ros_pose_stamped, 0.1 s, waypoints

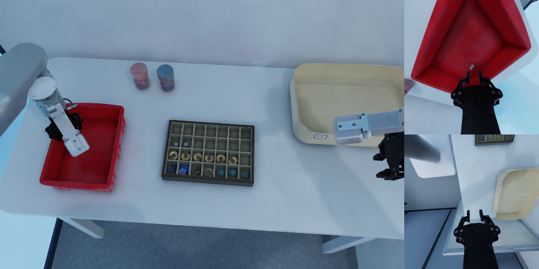R 383 -294 269, 0 -1 -100, 100 2 0, 30. L 480 425 76, -5 5 -100, -68 73 7, 24. Camera 122 37 862, 45 4 -89, 9 -100 0
right_pose: {position: {x: 0.3829, y: -0.2941, z: 0.2686}, orientation: {x: 0.701, y: 0.713, z: -0.003, w: 0.001}}
right_gripper: {position: 0.0295}
left_pose: {position: {x: 0.4797, y: 0.4247, z: 0.0758}, orientation: {x: 0.365, y: -0.931, z: -0.032, w: 0.013}}
left_gripper: {position: 0.0240}

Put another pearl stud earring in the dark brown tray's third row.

right_pose: {position: {x: 0.3832, y: -0.2933, z: 0.2679}, orientation: {x: 0.705, y: 0.709, z: -0.003, w: -0.001}}
right_gripper: {position: 0.0298}
left_pose: {position: {x: 0.4805, y: 0.4230, z: 0.0483}, orientation: {x: 0.363, y: -0.931, z: -0.039, w: 0.017}}
left_gripper: {position: 0.0202}
